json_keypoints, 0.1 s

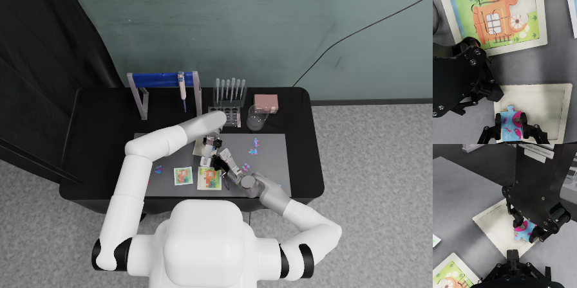R 426 -14 17, 65 60 -47, 67 -74 0, 0. L 479 0 21, 0 0 -100, 14 99 0, 28. Camera 19 -30 1186, 38 1 -93, 4 -100 1
{"right": {"points": [347.6, -86.0, 72.8, 419.0, -7.0, 16.6, 432.5, -21.8, 16.5]}, "left": {"points": [479.1, -0.4, 140.7, 482.4, 24.1, 20.8, 475.5, -23.8, 20.6]}}

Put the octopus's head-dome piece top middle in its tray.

{"right": {"points": [347.6, -85.7, 72.7, 419.1, -6.8, 16.6, 432.5, -21.5, 16.5]}, "left": {"points": [480.8, 1.0, 138.8, 483.8, 22.2, 18.9, 477.9, -19.1, 18.7]}}
